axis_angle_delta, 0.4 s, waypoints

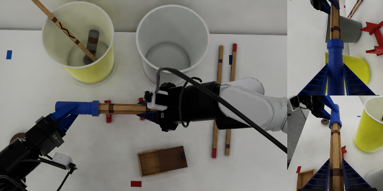R 347 -5 214, 1 82 -57, 100 -1 0, 28. L 345 166 215, 68 -71 -17, -25 -1 -97, 35. Camera 183 -17 1034, 24 0 -97, 1 -100 0

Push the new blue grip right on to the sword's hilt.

right position: 0.0 0.0 0.0; rotation: 0.07 -0.61 -0.79 0.1; gripper: 1.2
left position: 0.0 -1.2 0.1; rotation: 0.04 -0.43 -0.90 0.2; gripper: 2.1
